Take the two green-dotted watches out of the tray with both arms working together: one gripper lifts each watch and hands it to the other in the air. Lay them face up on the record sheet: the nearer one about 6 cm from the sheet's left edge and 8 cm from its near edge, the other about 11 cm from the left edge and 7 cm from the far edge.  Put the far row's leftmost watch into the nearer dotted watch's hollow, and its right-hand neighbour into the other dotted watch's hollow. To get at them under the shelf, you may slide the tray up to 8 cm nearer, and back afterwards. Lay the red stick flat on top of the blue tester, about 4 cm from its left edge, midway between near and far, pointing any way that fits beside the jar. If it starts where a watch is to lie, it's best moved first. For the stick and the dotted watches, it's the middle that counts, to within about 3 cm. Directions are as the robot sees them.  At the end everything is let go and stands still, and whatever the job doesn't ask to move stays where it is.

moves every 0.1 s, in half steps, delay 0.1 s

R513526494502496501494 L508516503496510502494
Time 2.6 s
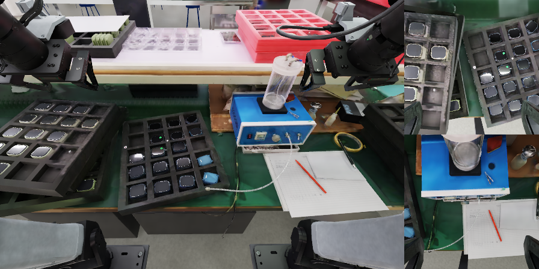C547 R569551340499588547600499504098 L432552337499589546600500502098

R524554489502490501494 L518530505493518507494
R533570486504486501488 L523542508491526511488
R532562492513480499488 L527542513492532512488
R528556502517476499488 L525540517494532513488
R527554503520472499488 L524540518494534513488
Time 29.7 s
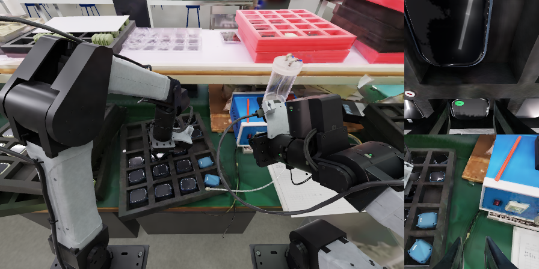C547 R538587333475562574594499533023 L465621344473596493528501404044

L498510499
L498508499
L499506497
L499504497
L499504497
L499504497
L499504497
L499504497
L499504497
L499504497
hold
L499504497
L499504497
R500500500500500500533 L499504497498500499494
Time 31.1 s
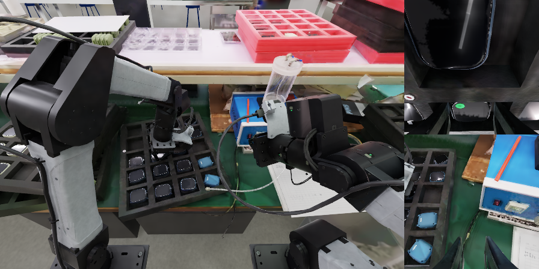C547 R538587333475562574594499533023 L465622344472596493528501404044

R500500500500500500533 L499504497498500499494
R500500500500500500517 L499502497498500499488
L500494500501500498488
L500494500501500498488
L500500500500500500494
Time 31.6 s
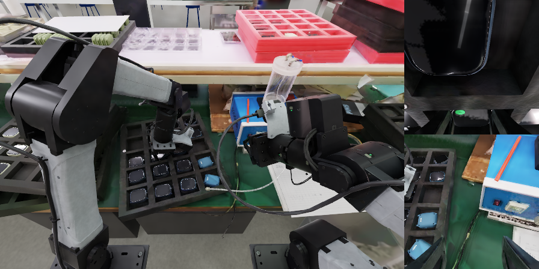C547 R538587333475562574594499533056 L465623344472596492528500404037

L500500500500500500494
L500500500500500500494
L500500500500500500504
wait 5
L501486503
L501472506501500498500
L501456506
L501440506
L500428507
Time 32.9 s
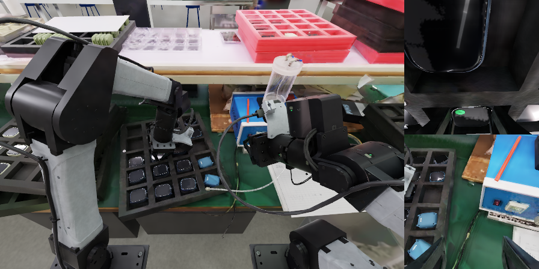C547 R538587333475562574594499533056 L465622343472596490528499404037

L501420510506500499500
L508428513508484498500
L517434514511468498500
L524444514511454498500
L528452512510446499500
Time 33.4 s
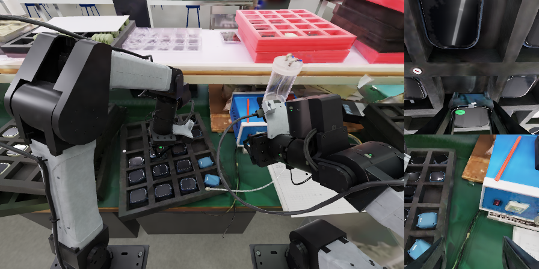C547 R538587333475562574594499533056 L467614344473595486535497407037

L529462507507442500500
L528472504506440502500
L527474503504440501500
L527472506506440502500
L529470510506440502500
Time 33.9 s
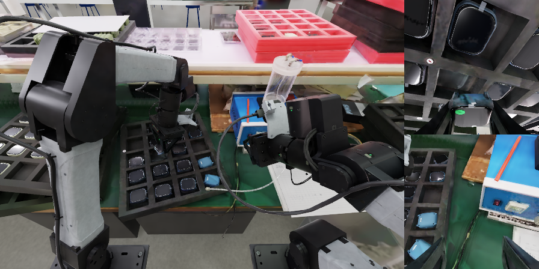C547 R538587333475562574594499533056 L472610344478595480564499423037

L531470508506440502500
L531470508504438501500
L530470506504438501500
L529470507504438501500
L529470507505438503500
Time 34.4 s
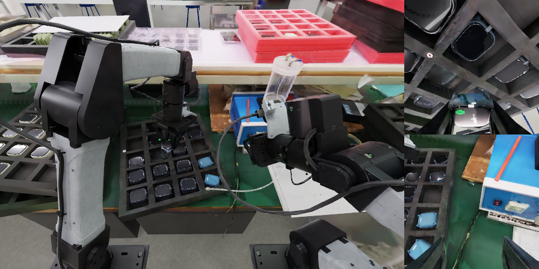C547 R538587333475562574594499533056 L477607344485595474587500450037

R472504498503500502500 L527472506505444503500
R442508497 L526474508503448502500
R426510499508502503500 L522476507504454501500
R428504507511510505500 L522476510504456501500
R435498514516516508500 L522476510506456502500
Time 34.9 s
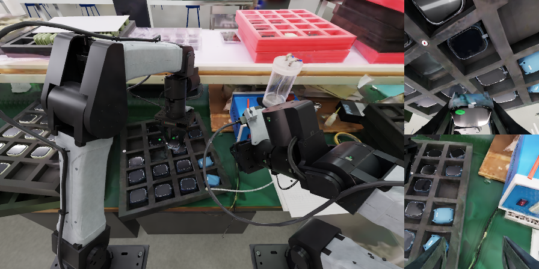C547 R527591330470564571592498540056 L482604344493595470598501479037

R437490518518518509500 L521476512506460502500
R433490521518518512500 L521476512506458502500
R429488520520518513500 L521476512506456502500
R433484518520518513500 L521476512506460502500
R437478523519516515500 L523476513506460502500
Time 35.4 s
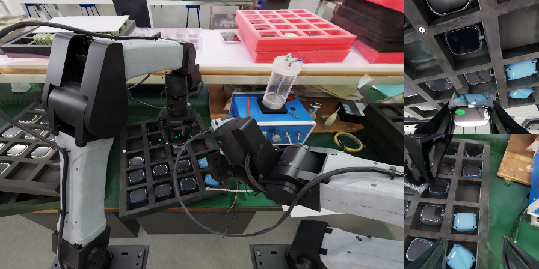C547 R512597329472563573592495540056 L485603344499595469600502503037

R442472529518516517500 L523476513507460500500
R446468531515514517500 L520476513507462500500
R453462527515512517500 L516478513507470500500
R460462524513510516500 L513482516507478500500
R464466522513508513500 L511484517508484498500
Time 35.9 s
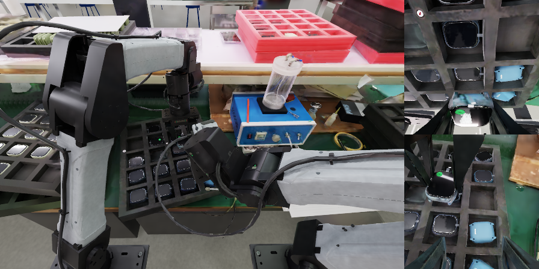C547 R503599330474560576593495536056 L488602343503595468597504523037

R467470521509506511500 L511486517510488499500
R469474518509506511500 L509488518510490499500
R470472516509506511500 L509490518511490498500
R470474516508506510500 L509492518511490498500
R470474516508506510500 L508492517511492498500
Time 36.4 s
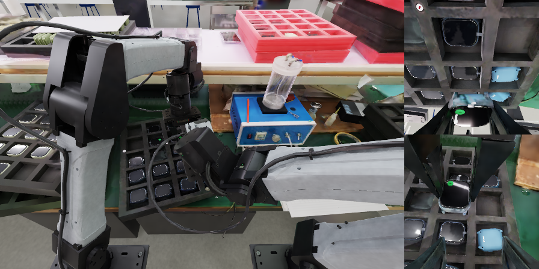C547 R499600332474558577594496535056 L489602343505595469596504529037

R474474517508506510500 L506494516510492499500
R479474513509504508500 L506492513508494498500
R485472512509504508500 L504490512508496498500
R488472511507504507500 L504490512508498498500
R488472511507504507500 L501490513508498498500
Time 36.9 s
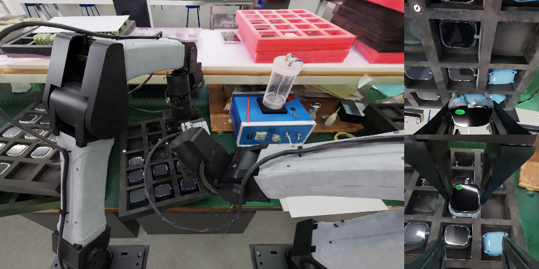C547 R497600333473558577594496535056 L490602344506595469595504532037

R488472511507504507500 L502490511507498500500
R489478509506504506500 L501490510507498500500
R494488506505504503500 L500490507507500500500
R499496502 L500490507506500499500
L499488504
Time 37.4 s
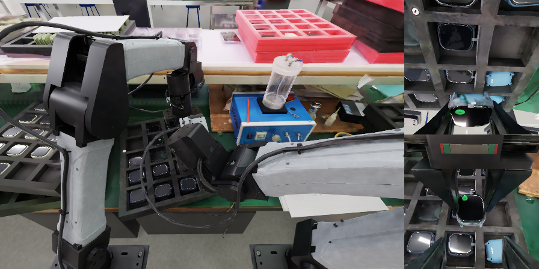C547 R495597334473554580594498533056 L490602345507595471594503533037

L499488504
L501488503
L499490502
L499492502
L499496502
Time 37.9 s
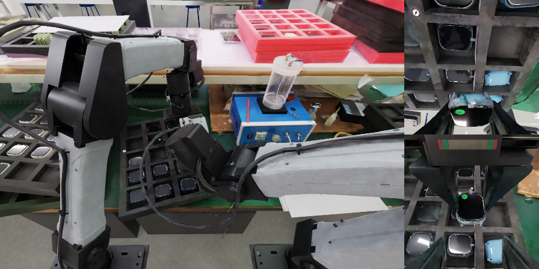C547 R495597334474554580595498532056 L490601345508596472594502533037

hold
hold
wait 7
R494508516
R488514528
R486518536497498501500
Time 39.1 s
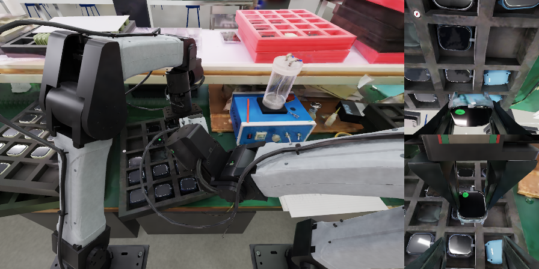C547 R495597335474554580595498532056 L490601346508596473594502533037

R486510532
R483500525501494503500
R481498521501494503500
R484504521
R486506522
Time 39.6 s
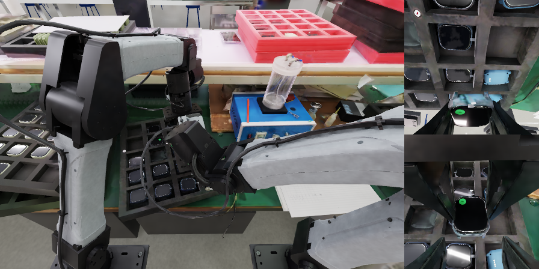C547 R494600339475555579595498531056 L490601345508596473594502533037

R489504517
R487502516
R488502518
R489502517
R491500513
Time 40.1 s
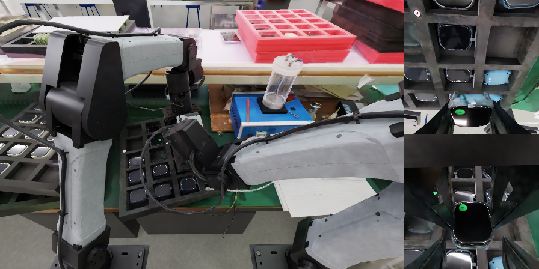C547 R493602342474555579595499532056 L490601345508596473594502533037

R493498507
R493496507
R494496506
R494498506
R495498504
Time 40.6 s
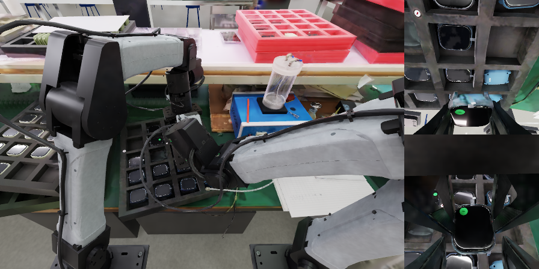C547 R492602343474555579595499532056 L490601345508596473594502533037

hold
hold
hold
R502500501500500500494
R502500501500500500494
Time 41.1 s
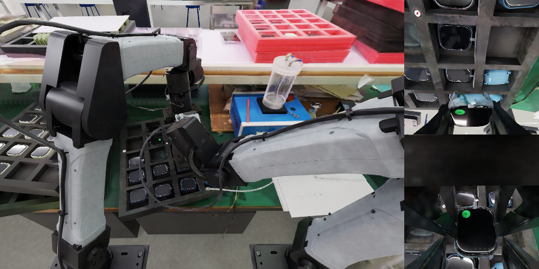C547 R491602343473555579594499534055 L490601345508596473594502533037

R502500501500500500488
R500500500502500501488
R498500499502500501488
R498500499502500501488
R500500500502500501494
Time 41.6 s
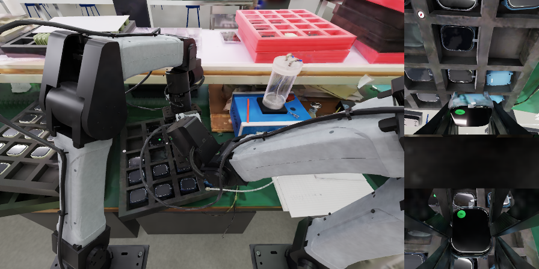C547 R492602343473555579594499533041 L489601345506596473594503533037

R502500501502500501494
R503500499500502500488
R503500499500502500494
R503500499500502500494
R503500499500502500494
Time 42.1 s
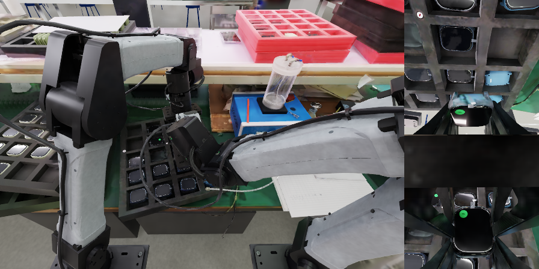C547 R491602343473555579594499533037 L490601346507596473594502533037

R503500499500502500504 L501502498500500500514
L501502498500500500514
L501502498500500500509
hold
R503502499
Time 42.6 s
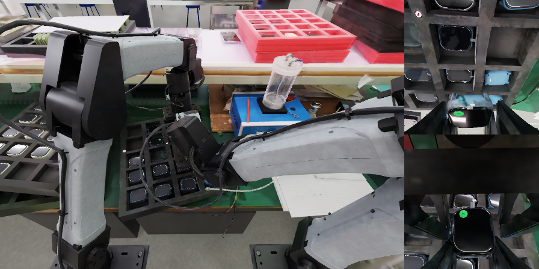C547 R491602344473555579594499533037 L490601346507596473594502533050

R503504499
R524498478 L491482506513502506500
R545494458 L482464512526502512500
R546492456 L482462512527502511500
R559488470498500499500 L471462514534502511500
R578498484496500495500 L453466519537502513500
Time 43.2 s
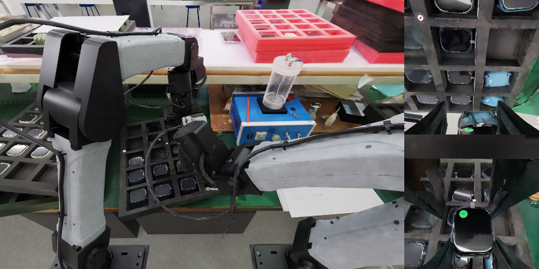C547 R496600339471553579594501534037 L490600346505597478595502531050

R598506483494500491500 L443474520540502515500
R577508489492498490500 L452476521534500513500
R563506482491492492500 L459478528537500510500
R564510480489488491500 L462482532541502511500
R582514475489488491500 L459484528544502510500
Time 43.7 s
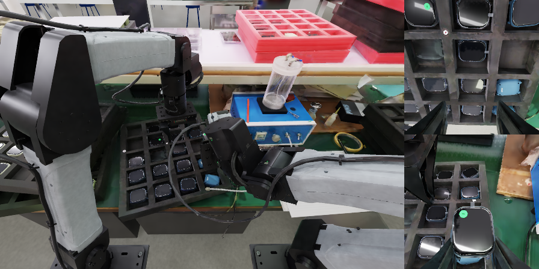C547 R511596338473553581595501531037 L484599346498600492595505530050

R560514478489488491500 L467480528539502507500
R554516473489484491500 L476480532542502506500
R556522470488482489500 L482486531545502508500
R574522468487484491500 L482492524547500509500
R550518471488486492500 L486484524540500508500
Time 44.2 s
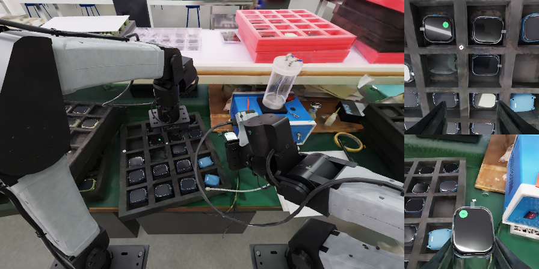C547 R527595337475554581596500529037 L478601345492599508595506529050

R543524464487482494500 L494480530544500506500
R545528458487480494500 L493482532547498505500
R566532455487482494500 L492490523550498507500
R540522462489482495500 L493482524543496504500
R528524458489476498500 L495478533545496504500
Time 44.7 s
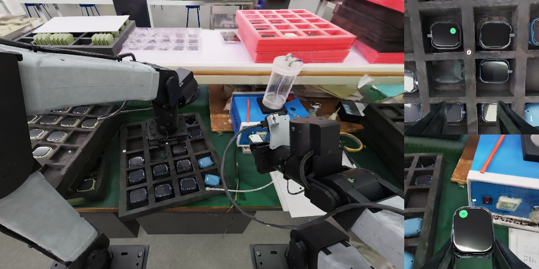C547 R544594334480554582597499525037 L476605344486596524596507527050

R527532453487472498500 L496478535547494505500
R552524451490478501500 L492484526550496507500
R523520458492476502500 L495478526543496504500
R508520455492470504500 L494474530547494502500
R508512455498466506500 L494474534549494502500
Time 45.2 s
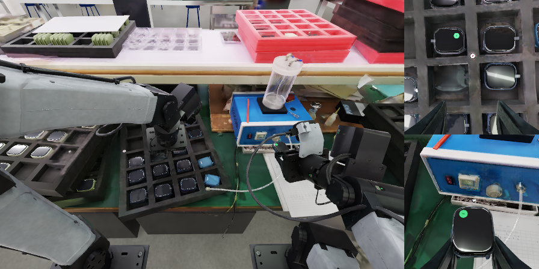C547 R559597329483559579597497523037 L475609343482590539596508526050

R537508455500474507500 L492480526553494504500
R512496467503472507500 L496474528545494501500
R501494474508464506500 L497476534545494501500
R505498474514466504500 L499482538546494499500
R520502477513476506500 L497488529543494500500
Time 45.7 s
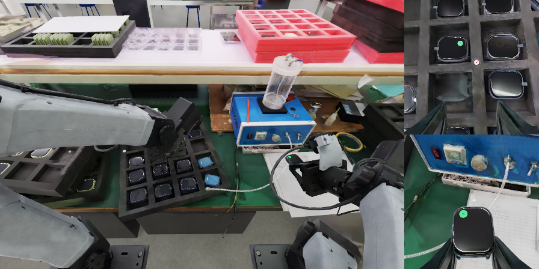C547 R570602322480563575596499526037 L473612343478582553596508527050

R511520483514476504500 L498500532536496497500
R499532494518474502500 L502506540531496497500
R494526498518480502500 L502506540527496496500
R492536502518486502500 L502498533521496497500
R489538505518490502500 L501482527519496496500
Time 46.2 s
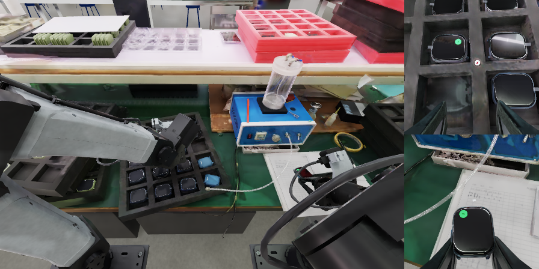C547 R577612318474564572595502532037 L473619344478576561596506527050

R490538508517492504500 L501474527518496498500
R492532509516494506500 L497476522516496498500
R491514511517494504500 L497478519514496500500
R489508509516496506500 L495478518514496500500
R486504507514496507500 L494480516512496501500
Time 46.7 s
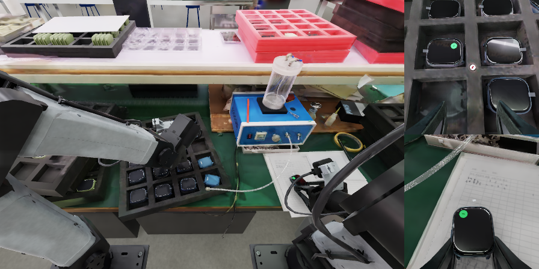C547 R578622318473564572594499535037 L474618346479574563596504528050

R481506507514498512500 L496486509507496500500
R479504506514498512500 L497490505
R478498504512498511500 L498492503
R478496504511498512500 L499494502
R478498504510498514500 L501494503
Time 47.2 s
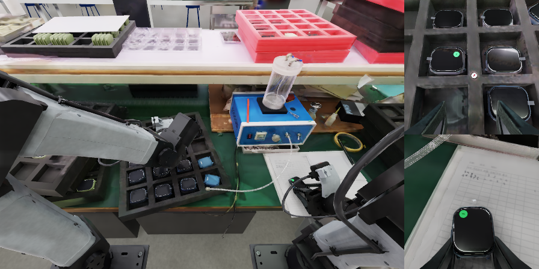C547 R579625318475564573594497535037 L473617347477572566596504529050

R476504503511498517500 L502494501
R473500504511498517500 L502496501
R473494501510498514500
R474494499507498512500
R475494498506498513500
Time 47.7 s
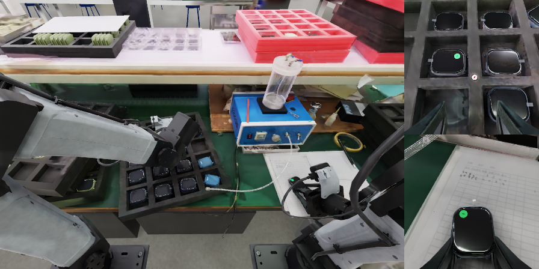C547 R579626319474562574594496535037 L473616348477571566595503529050

R475494498506498513500
R475494498506498513500
R475494498504498512500
R479494498502498511500
R485496497502498508500
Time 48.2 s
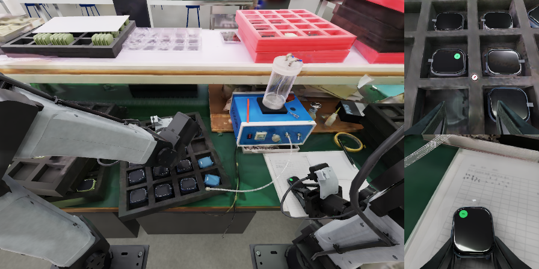C547 R577626319473560575593498536037 L473616348477571566595503530050

R491496499503498507500
R496496502
hold
R503496502
R503498502
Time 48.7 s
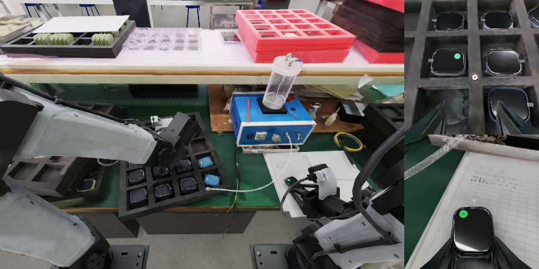C547 R575626319470558576593501536037 L473616348477572566595503530050

R503498502
R506498502
R506498502
R506498502
R504498501
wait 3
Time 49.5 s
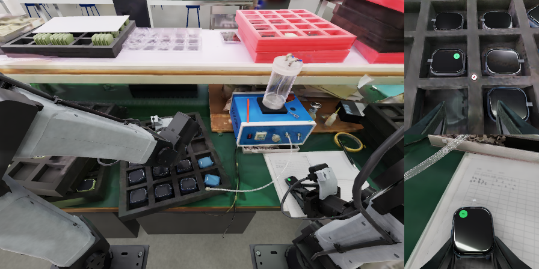C547 R576626319470558576593501537037 L473616348477572566596503529050

hold
L503508502500500500494
L505512503500498500494
L505514503500498500488
L505520503500498500488
L504524501502498501490
L504524501502500501495
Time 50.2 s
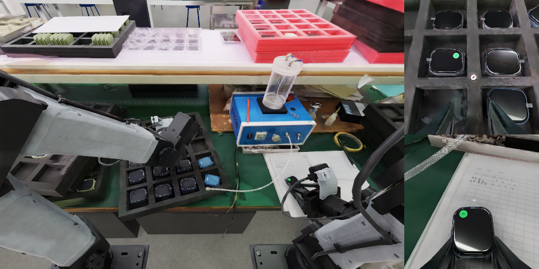C547 R576626319470558576593501537037 L473617348477572566595503530034

L501524498
L498528496
L496528495
L494528491497500505500
L495524489497500505500
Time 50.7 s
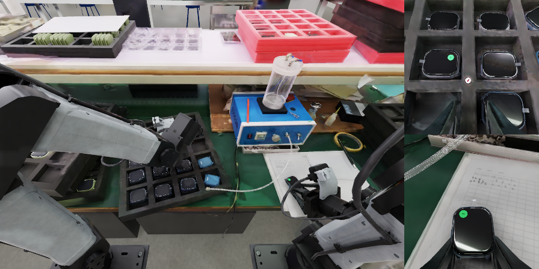C547 R576626319470558576593501537037 L474618349478571567595500531031

L493524488497500505500
L493524488497500505500
L493522488497500505500
L494520491497500505500
L496510495
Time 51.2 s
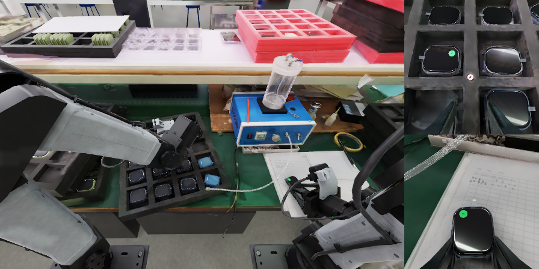C547 R576626319470558576593501537037 L474620349477571566595501531031

L496508495
L496508492
L496508492
L496508492
L497508493
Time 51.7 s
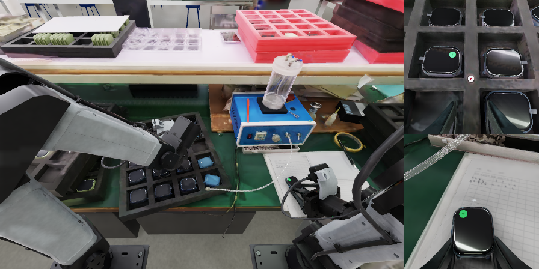C547 R576626319470558576593501537037 L473620349477570567595501532031

L497508493
L497508493
L497508493
L497508493
L497508493
R500500500498500499514 L497508493496502502494
R500500500498500499511 L497506493496502502494
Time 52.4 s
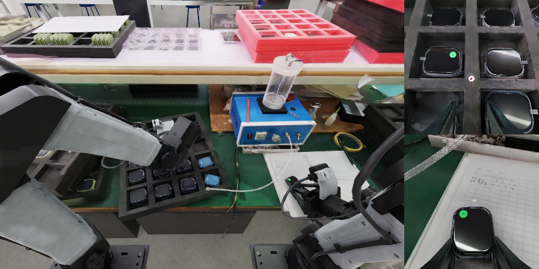C547 R576625319470558576593501537039 L473620349477570567595501532029

R500502500498500499506 L499506494496502502488
L504504498496502499488
L504502498498502499489
L498502496497500501491
L498502496497500501495
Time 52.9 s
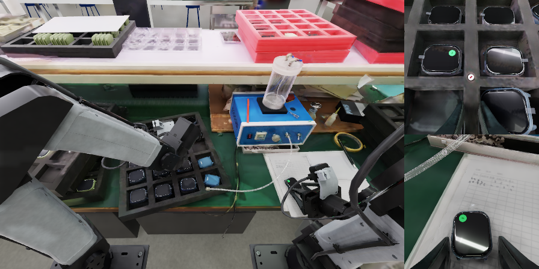C547 R576625319470558576593499537048 L473620349477570567595501531015

L498502496497500501495
R502482494 L499496487497502501495
R503460488 L499492476497504501504
R506438484 L500494457497508501500
R501430481 L501494441499510502500
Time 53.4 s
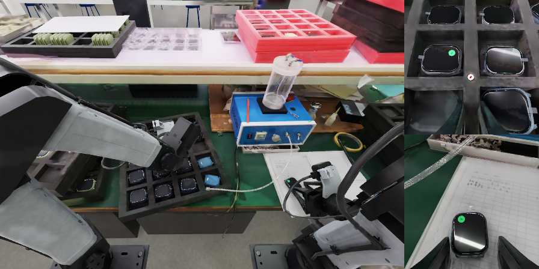C547 R578622319472558576594498535048 L473620348477571567595501531015

R483426482497496508500 L501494441499510502500
R472420484498496511500 L504492447501510503500
R470418487498496511500 L504492455501508503500
R467414492498498511500 L505492460502508501500
R465414496497498512500 L504492465502508501500
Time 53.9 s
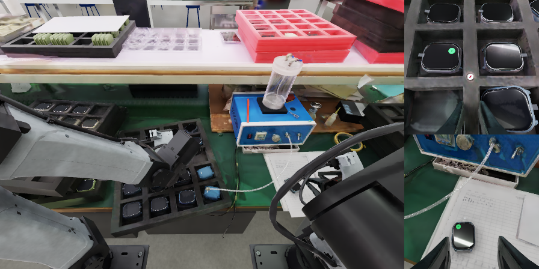C547 R579606317474558577593495535048 L474621338480571567596502526015

R465424498497498512500 L504492469503508499500
R444440508494500513500 L504492479
R425456515494502513500 L505492489
R430468516493504510500 L505492496
R436482520492510512500 L504492498
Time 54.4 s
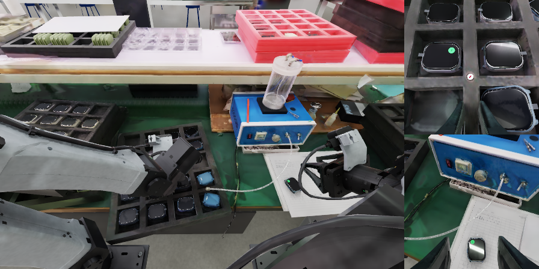C547 R570591319471558576591493540048 L474621334481571567597503524015

R441500528488516514500 L504492498
R439504534491516511500 L504492498
R446498541494524506500 L504492498
R458492549495530504500 L504492501
R466488554499532502500 L505492503
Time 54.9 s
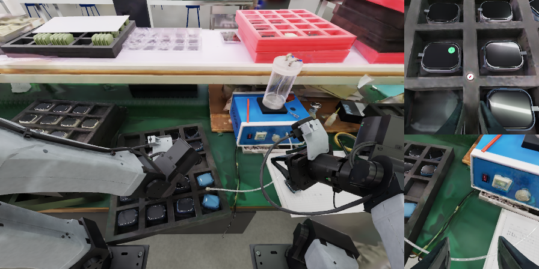C547 R551590322463562570588500547048 L474621333482572567597503523015

R493486550504536501500 L504492505
R501486549507534500500 L504492505
R501486546508530498500 L504492505
R488486543508520498500 L504492505
R488482540510518499500 L503492507
